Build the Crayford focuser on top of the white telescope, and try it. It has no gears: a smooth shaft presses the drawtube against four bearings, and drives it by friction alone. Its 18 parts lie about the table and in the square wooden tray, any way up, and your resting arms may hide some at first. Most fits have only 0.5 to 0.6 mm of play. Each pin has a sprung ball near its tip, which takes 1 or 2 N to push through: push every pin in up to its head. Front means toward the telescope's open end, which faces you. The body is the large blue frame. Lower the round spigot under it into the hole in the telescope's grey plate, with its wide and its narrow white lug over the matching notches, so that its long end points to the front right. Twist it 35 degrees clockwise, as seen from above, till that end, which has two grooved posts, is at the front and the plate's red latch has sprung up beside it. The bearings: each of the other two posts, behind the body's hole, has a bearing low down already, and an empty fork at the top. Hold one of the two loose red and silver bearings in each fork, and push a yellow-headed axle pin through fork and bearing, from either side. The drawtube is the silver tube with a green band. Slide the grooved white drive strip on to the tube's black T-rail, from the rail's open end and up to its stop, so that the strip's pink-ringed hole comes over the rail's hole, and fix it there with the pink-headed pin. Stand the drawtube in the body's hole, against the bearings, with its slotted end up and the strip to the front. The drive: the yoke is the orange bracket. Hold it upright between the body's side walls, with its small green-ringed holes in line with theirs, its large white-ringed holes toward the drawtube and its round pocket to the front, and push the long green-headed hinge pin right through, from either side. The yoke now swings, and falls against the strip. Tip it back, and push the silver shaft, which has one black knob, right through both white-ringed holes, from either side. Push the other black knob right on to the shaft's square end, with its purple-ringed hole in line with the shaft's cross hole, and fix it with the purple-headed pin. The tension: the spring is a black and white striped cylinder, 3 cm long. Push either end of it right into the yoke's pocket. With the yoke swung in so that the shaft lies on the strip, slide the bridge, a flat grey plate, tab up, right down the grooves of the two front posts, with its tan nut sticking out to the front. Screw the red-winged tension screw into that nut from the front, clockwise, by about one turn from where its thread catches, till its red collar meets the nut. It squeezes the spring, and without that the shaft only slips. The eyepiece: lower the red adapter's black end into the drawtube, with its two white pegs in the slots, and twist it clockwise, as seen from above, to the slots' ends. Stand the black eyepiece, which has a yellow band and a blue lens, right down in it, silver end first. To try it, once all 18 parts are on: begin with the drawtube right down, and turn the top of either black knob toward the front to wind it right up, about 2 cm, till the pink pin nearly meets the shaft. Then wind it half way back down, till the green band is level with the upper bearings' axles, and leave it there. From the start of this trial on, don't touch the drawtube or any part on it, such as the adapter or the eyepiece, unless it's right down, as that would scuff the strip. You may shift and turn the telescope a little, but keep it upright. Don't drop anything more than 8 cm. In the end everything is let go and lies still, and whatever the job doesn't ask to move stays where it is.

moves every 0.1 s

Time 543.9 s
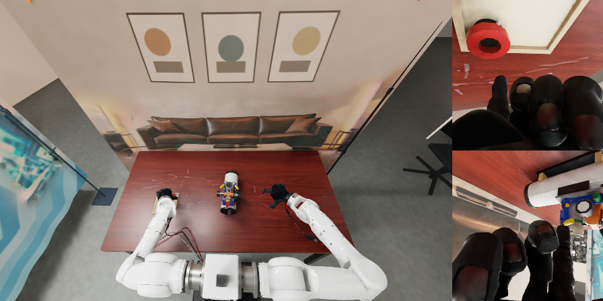C550 R555762372459590489531502405073e615708270 L394807397522594525430498571064e388752281

L493504504
L494503504500498499500
L494503503500498498500
L494503503
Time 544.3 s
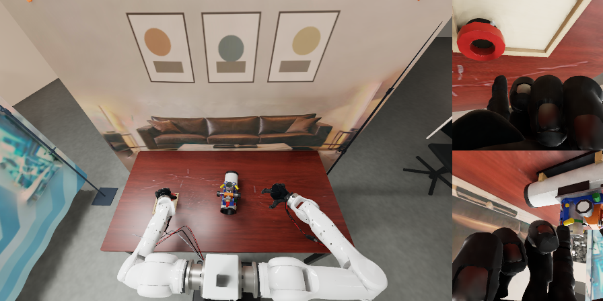C550 R555762372459590489531502405074e615708270 L392808398523594525428499570064e389753281

L495503502500499499500
L498501502
hold
hold
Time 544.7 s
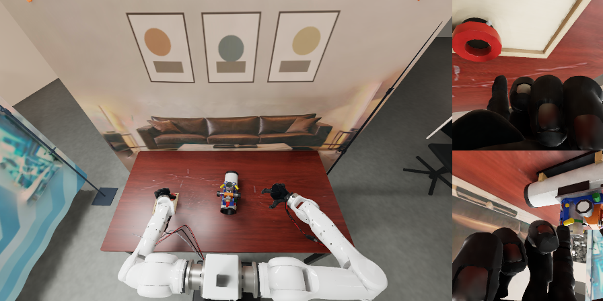C550 R555762372459590489531502405074e615708270 L391809399524594525428500569064e389753282

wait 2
L499502502500504500500
L499505503500508500500
L495508503501511501500
L493510503501514501500
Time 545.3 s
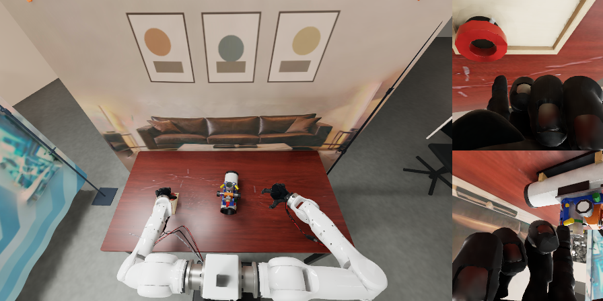C550 R555762372459590489531502405074e615708270 L392811401528593523438499578064e388752282

L492512501500513501500
L492510501500511501500
L495508502500506501500
L497508501
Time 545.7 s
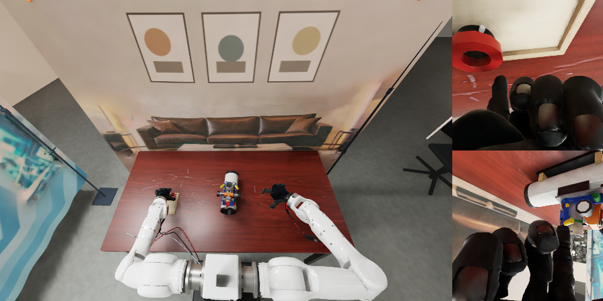C550 R555762372459590489531502405074e615708270 L390815401530593520448498585064e387751282

L500507500
L501507500
L501508500
L502508500
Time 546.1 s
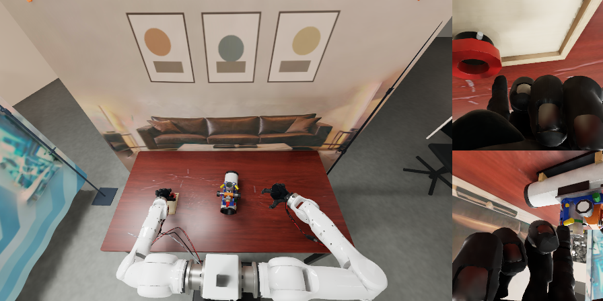C550 R555762372459590489531502405074e615708270 L390817402529594520448498585064e388751283

L502506500
L502502500
hold
hold
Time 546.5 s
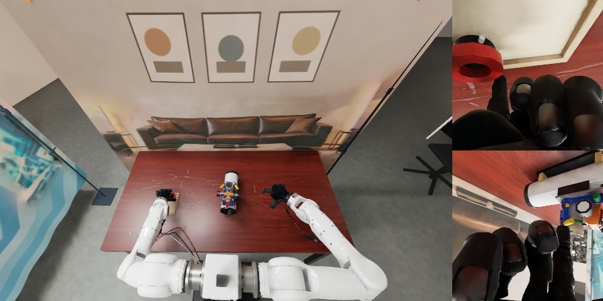C550 R555762372459590489531502405074e615708270 L390818402529593520448498585064e388752283

L501501500500501500478
L501501500500501500478
L500500499500501500491
hold
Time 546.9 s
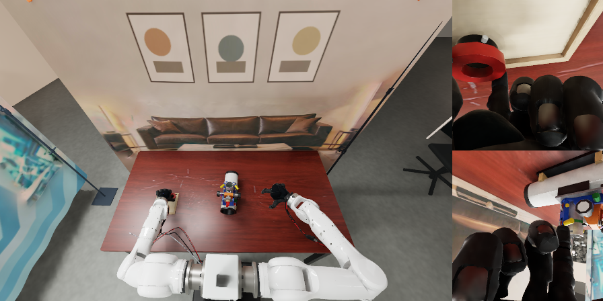C550 R555762372459590489531502405074e615708270 L390818402530593520449498586050e388752283

hold
hold
L499501500500500500506
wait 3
L500490500
L501479501
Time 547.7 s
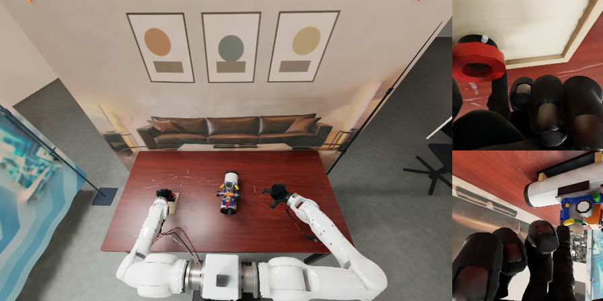C550 R555762372459590489531502405074e615708270 L391817401530594519449499586050e387751283

L504465502501501500500
L506458503501502500500
L511450502501505501500
L515445502501507501500
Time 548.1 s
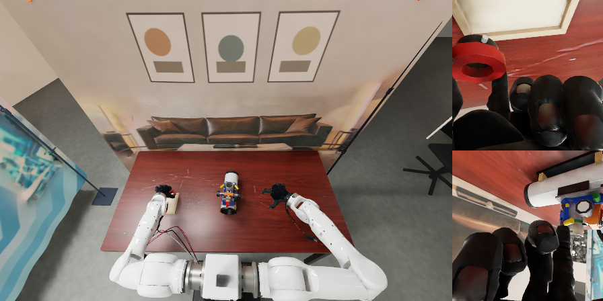C550 R555762372459590489531502405074e615708270 L394801401531594516452500588050e382746282

L520442502502508501500
L522443502502508501500
L527445502501508500500
L529445503502508500500
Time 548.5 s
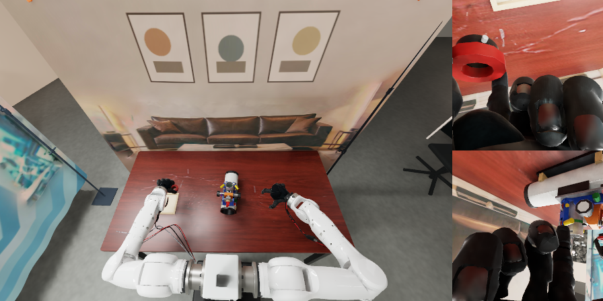C550 R555762372459590489531502405074e615708270 L404782400533594513462501592050e378741283

L535447504502508501500
L538450504502508501500
L545456504502509500500
L548460503502509500500
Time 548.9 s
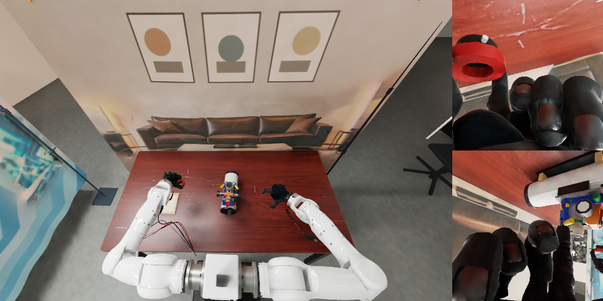C550 R555762372459590489531502405074e615708270 L419765400533594509472501596050e378738289

L547470503502508499500
L542477503502506499500
L539482502501505499500
L526487502501504499500
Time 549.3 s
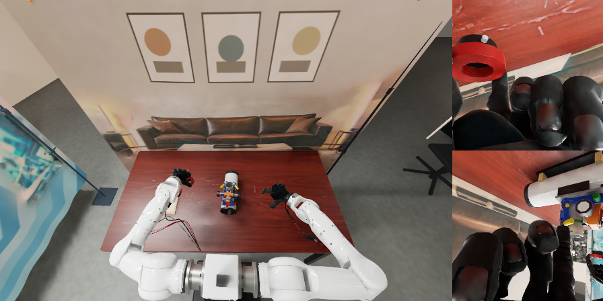C550 R555762372459590489531502405074e615708270 L434758400534594506480501598050e381740297

L527489503502504499500
L532491501501505500500
L542490500501506499500
L528490501501504499500
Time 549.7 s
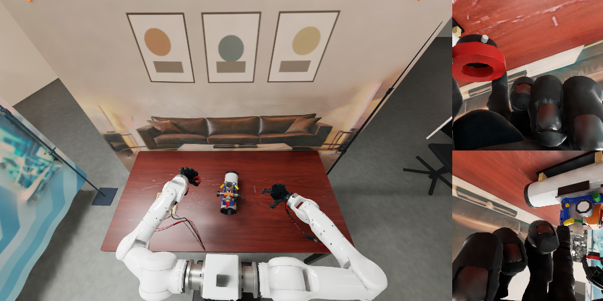C550 R555762372459590489531502405074e615708270 L445756400534594505485500599050e386742302

L528492501501504499500
L532494502501505500500
L541494501501506499500
L527494501501504499500
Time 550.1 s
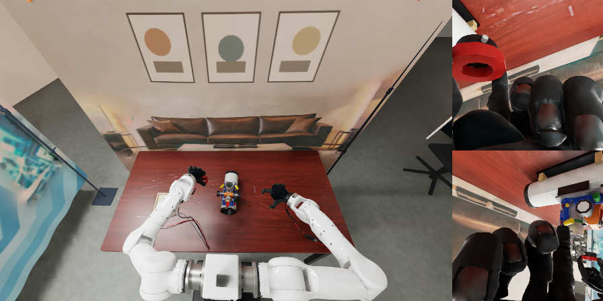C550 R555762372459590489531502405074e615708270 L456755400535594503491500600050e391743308

L528495501500504499500
L532497501500504500500
L542496500501506499500
L528496500501504499500
